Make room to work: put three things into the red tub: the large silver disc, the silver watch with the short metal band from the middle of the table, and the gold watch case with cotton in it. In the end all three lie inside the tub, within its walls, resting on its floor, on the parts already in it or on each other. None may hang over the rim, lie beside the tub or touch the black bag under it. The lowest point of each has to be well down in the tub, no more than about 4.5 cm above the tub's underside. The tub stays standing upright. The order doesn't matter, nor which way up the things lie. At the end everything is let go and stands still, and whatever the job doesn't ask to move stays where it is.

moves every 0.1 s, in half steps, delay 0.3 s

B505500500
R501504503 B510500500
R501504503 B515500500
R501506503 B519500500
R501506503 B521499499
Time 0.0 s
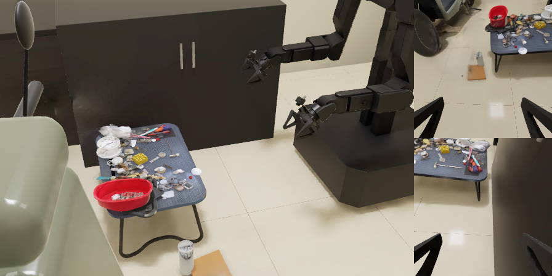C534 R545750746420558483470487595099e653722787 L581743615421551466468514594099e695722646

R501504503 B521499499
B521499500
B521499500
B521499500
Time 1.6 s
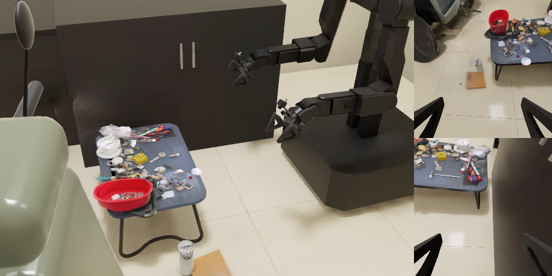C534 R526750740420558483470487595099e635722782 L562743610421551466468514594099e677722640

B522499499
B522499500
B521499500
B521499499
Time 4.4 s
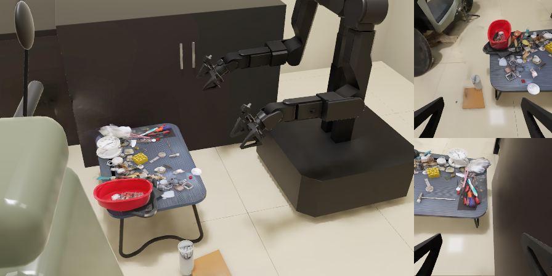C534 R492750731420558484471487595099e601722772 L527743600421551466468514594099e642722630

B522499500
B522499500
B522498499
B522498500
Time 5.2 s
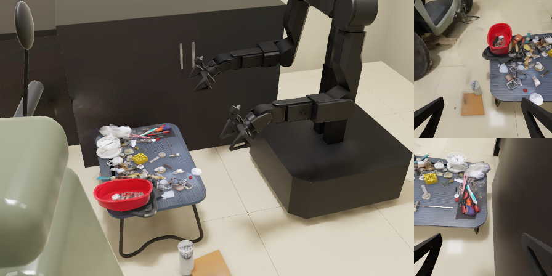C534 R482750728420558484471487595099e591722769 L517743598421551466469514594099e632722627

B521499499
B521499499
B521498500
B522498500
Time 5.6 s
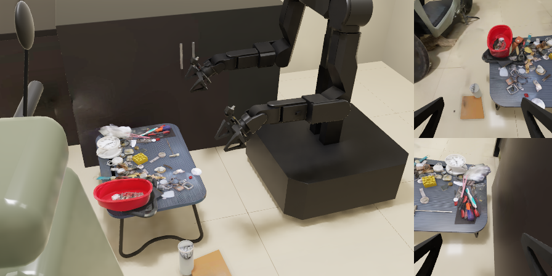C534 R477750727420558484471487595099e586722768 L513743596421551466469514594099e627722626

B522498499
B522498500
B522499500
B521499500
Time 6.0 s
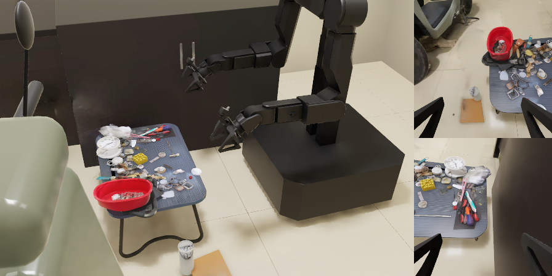C534 R472750726420558484471487595099e582722766 L508743595421551466469514594099e622722625

B521499499
B521499499
B521499500
B521498500
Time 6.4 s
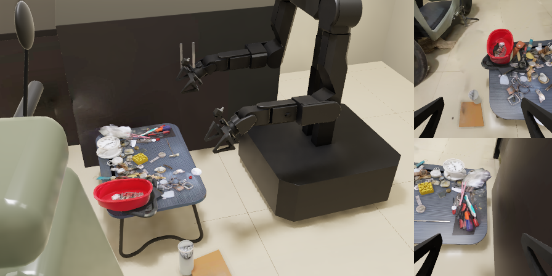C534 R467750724420558484471487595099e577722765 L503743593421551466469514594099e617722623

B521498500
B522498499
B522498499
B522499500
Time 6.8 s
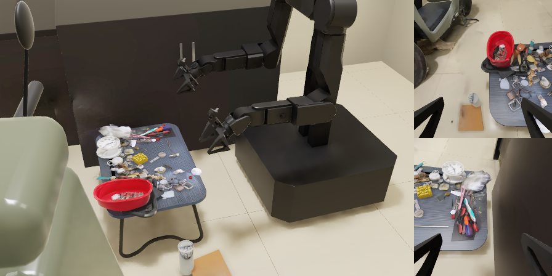C534 R463750723420558484471487595099e572722763 L498743592421551466469514594099e613722622

B522499500
B521499500
B521499500
B521498499
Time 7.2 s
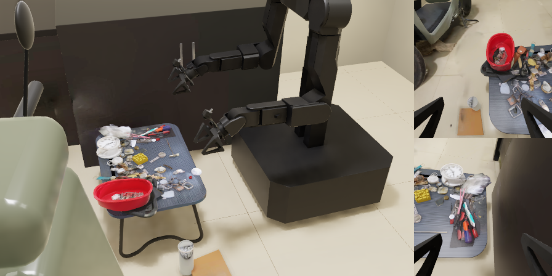C534 R458750722420558484471487595099e567722762 L493743591421551466469514594099e607722620

B521498499
B521498500
B521498500
B521499499
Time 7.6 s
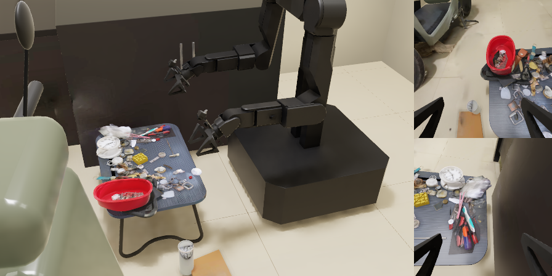C534 R453750720420558484471487595099e562722761 L488743589421551466469514594099e603722619

B522499500
B522499500
B522499500
B522498500
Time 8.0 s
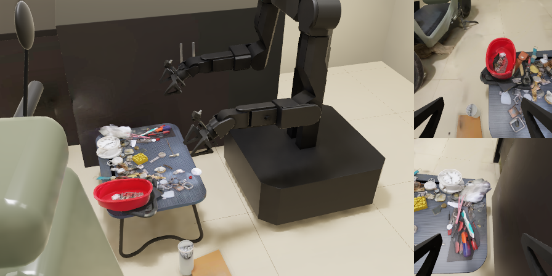C534 R448750719420558484471487595099e557722759 L483743588421551466469514594099e598722617

B521498499
B521498499
B521498499
B521499500
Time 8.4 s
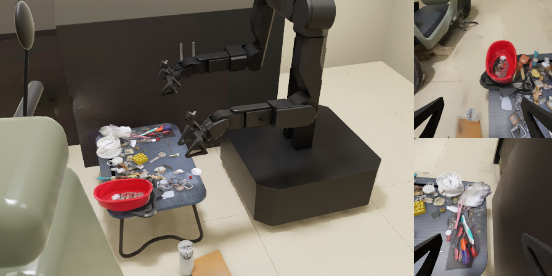C534 R443750717420558484471487595099e552722758 L478743587421551466469514594099e593722616

B521499500
B521499500
B522499500
B522498500
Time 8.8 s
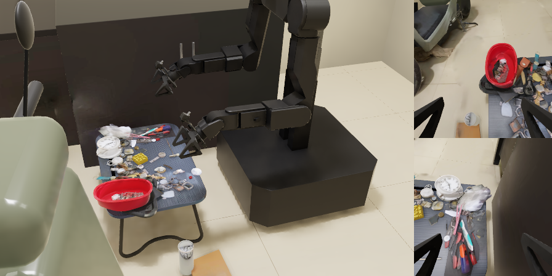C534 R438750716420558484471487595099e547722757 L473743586421551466469514594099e588722615

B522498499
B522498499
B521498500
B521499500
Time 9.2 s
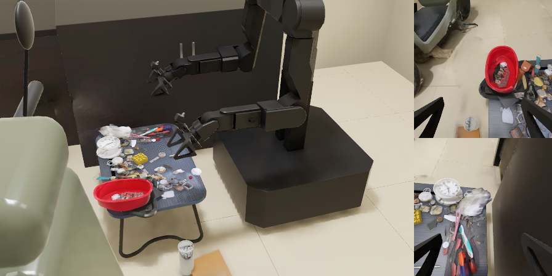C534 R433750715420558484472487595099e543722755 L468743584421551466469514594099e583722613

B521499500
B521499500
B521499500
B522498499
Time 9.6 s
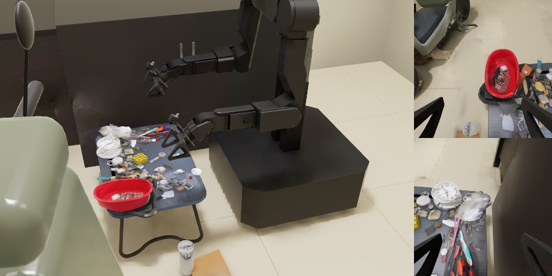C534 R428750714420558484472487595099e538722754 L463743583421551467469514594099e578722612

B522498499
B522498499
B522498500
B521499500
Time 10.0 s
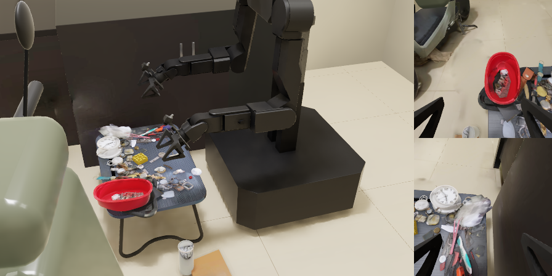C534 R424750712420558484472487595099e533722752 L458743581421551467469514594099e573722610

B521499500
B521499500
B521499500
B521498499
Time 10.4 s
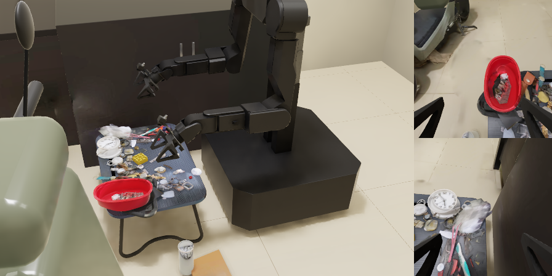C534 R419750711420558484472487595099e528722751 L453743580421551467469514594099e568722609

B521498500
B521498500
B522498499
B522499499
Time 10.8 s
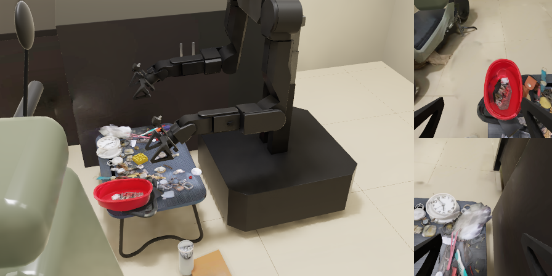C534 R414750710420558484472487595099e523722750 L448743579421551467469514594099e563722608

B522499500
B517499500
B511499500
B507499500
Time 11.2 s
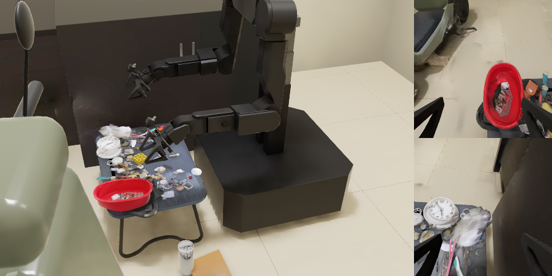C534 R409750709420558484472487595099e518722748 L443743578421551467469514594099e558722606

hold
hold
hold
hold
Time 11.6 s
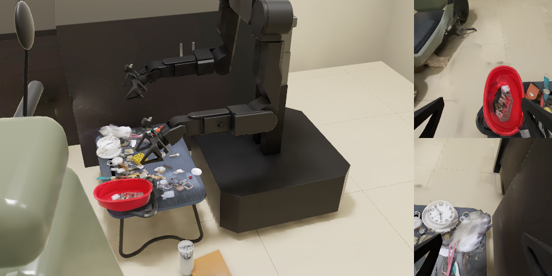C534 R406750708420558484472487595099e515722747 L440743577421551467469514594099e555722605

Re500506500 Le500506500
Re500512500 Le501512498
Re499518502 Le501518498
Re499524502 Le501524498
Re499526502 Le501526498
R496502499e499526502 Le499526498
Re499526504 Le499526496
